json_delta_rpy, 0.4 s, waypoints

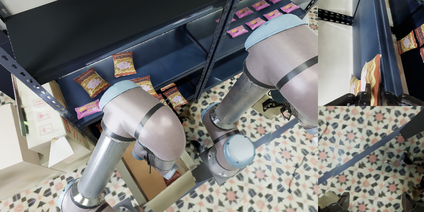R 76 -660 595, 1 -1 -100, 55 83 0, 87. L 475 -108 619, 85 -35 -40, -40 8 -91, 16. Camera 9 74 1481, 39 -22 -89, -49 -87 0

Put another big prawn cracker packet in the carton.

{"right": {"position": {"x": 0.0, "y": -0.1, "z": -0.1}, "rotation": {"roll": 0.1, "pitch": 0.1, "yaw": 0.0}, "grip": 0.99}, "left": {"position": {"x": -108.5, "y": 27.7, "z": 29.9}, "rotation": {"roll": 3.6, "pitch": 7.6, "yaw": 0.8}, "grip": 0.00}}
